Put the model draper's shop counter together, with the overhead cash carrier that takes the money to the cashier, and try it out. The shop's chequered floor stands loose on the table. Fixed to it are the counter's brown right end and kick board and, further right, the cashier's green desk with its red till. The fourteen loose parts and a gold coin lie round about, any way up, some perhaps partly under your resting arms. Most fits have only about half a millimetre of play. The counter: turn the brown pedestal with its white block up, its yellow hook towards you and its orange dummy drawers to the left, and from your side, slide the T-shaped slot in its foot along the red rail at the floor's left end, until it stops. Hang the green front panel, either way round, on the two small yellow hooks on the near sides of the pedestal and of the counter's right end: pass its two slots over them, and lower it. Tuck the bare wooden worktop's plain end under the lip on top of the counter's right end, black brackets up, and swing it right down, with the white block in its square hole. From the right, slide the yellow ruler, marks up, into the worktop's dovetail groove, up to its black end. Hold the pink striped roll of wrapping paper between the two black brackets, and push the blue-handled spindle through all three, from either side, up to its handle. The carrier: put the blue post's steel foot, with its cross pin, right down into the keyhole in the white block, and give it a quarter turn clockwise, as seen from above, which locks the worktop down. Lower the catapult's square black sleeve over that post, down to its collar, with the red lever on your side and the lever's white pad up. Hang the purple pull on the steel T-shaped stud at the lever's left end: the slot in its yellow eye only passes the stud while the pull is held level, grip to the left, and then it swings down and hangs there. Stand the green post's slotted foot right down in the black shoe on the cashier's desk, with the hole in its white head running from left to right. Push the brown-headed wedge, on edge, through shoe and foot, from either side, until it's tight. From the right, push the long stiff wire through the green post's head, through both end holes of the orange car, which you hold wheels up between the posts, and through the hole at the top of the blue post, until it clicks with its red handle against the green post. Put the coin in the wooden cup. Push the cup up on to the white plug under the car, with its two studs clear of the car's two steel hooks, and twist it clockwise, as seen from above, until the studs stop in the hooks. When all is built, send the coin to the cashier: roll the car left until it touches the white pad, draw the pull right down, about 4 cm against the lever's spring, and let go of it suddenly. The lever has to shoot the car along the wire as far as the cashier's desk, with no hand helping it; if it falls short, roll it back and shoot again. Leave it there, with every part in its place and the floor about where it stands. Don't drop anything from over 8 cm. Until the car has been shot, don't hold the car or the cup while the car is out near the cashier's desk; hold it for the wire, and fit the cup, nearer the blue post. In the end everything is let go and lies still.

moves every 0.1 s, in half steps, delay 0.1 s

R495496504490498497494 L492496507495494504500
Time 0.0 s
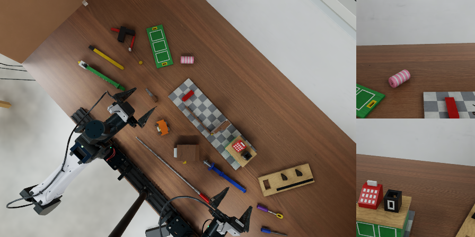C584 R547683204562511578578498438094 L466682288573507568568503427093

R491490509480496496494 L481494515491488509500
R489486512476494494500 L474484518488486509500
R489468512480492491500 L470460522493482505500
R489472512476492489500 L471454521494482503500
R487478516469490490500 L473460520493484505500
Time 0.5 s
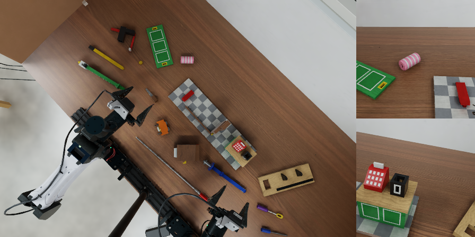C584 R545686206557526578582490443088 L462684291566521572573502432093

R477478526455480487500 L471460521492482507500
R473478533442474485500 L471460521492482507500
R465474545437464477500 L471458521493482505500
R462472550435458474500 L469460520493482505500
R460476553435454469500 L469460520491482504500
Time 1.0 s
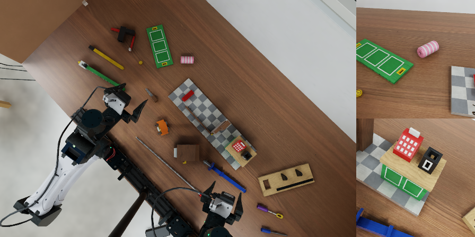C584 R537687212543555572590471468088 L457682294557532576579502439093

R461478556436452468500 L470460518491482504500
R457484559438450467500 L470460518491482504500
R454486559441446466500 L470460518491482504500
R450494559442444464500 L470460518491482504500
R447494560447442464500 L470460518493482505500
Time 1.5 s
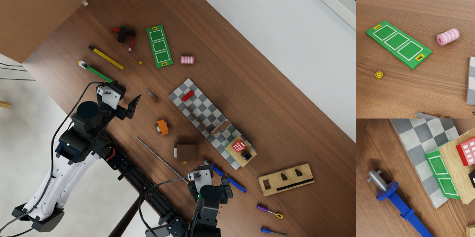C584 R525690223529585545586457528088 L450680297545546577586501449093

R444502558447440463500 L470460518493482505500
R442508557447438463500 L467460519490480506500
R437514554449436464500 L462460520487478507500
R433518553449434464500 L457458520485476508500
R431526547449432464500 L468462517494482503500
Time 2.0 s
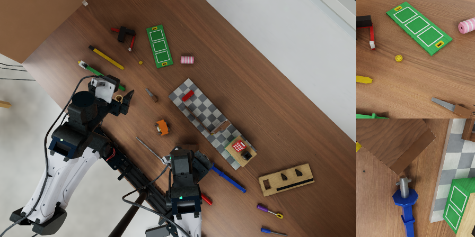C584 R512695231532593520559464572088 L444678299533558575591501459093

R430532546451432464500 L484466512503490499500
R428542541451430464500 L493472508505494498500
R425550539453430465500 L494474506505496498500
R444556529462446473500 L497474505505496498500
R463560523474462481500 L497474505505496498500
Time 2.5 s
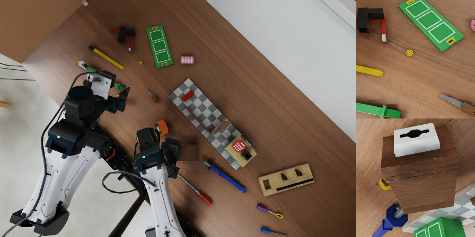C584 R496706238546589501515491598088 L442676300528561574593501463093

R487534516488478489500 L497480505
R494510515497486494500 L498490504
R493494517502490496500 L499496502
R491494516504492497500
R491496516504494497500
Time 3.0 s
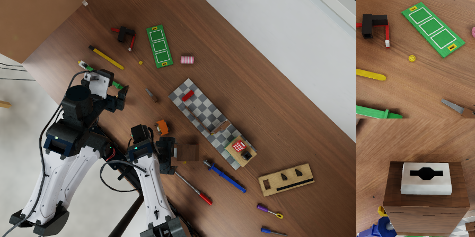C584 R494712238550586497505501600088 L441673301528559576594502465093

R491496516504494497500
R493498512504496497500
R496500507
hold
hold
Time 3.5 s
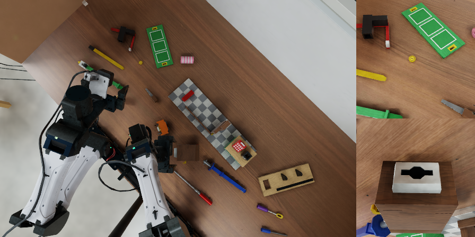C584 R493712240551586499503499600088 L441673301528559576594502465093

hold
hold
R519522494497502501500
R535540489496502500500
R548552478490504497500
R550546470487504495500
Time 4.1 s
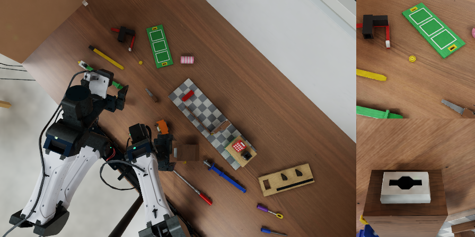C584 R495716241551586501502498600088 L441673301528559576594502465093

R543540475488504496500
R536536479491504495500
R534536480493504496500
R532534479492504498500
R530528478492502498500
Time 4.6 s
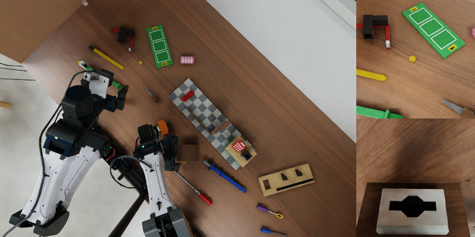C584 R499722240552586500502499600088 L441673301528559576594502465093

R523522483494502499500
R516518488496500498500
R513518493
R511518492496500498500
R511516488
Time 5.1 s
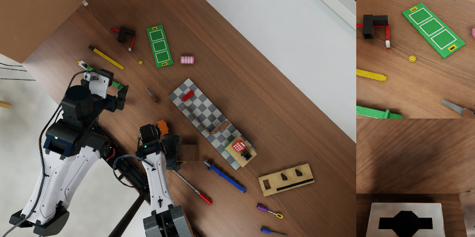C584 R499724241551586501501498600088 L441673301528559576594502465093

R514510487
R515508485496504500500
R515508485496504500500
R513508484496504500500
R513508484
R512506486
R509504491
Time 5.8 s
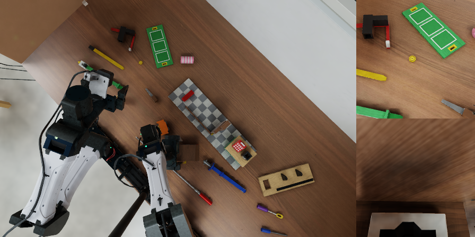C584 R500725240552586500501499600088 L441673301528559576594502465093

R505502496
hold
hold
hold
hold
R498498499500500500460
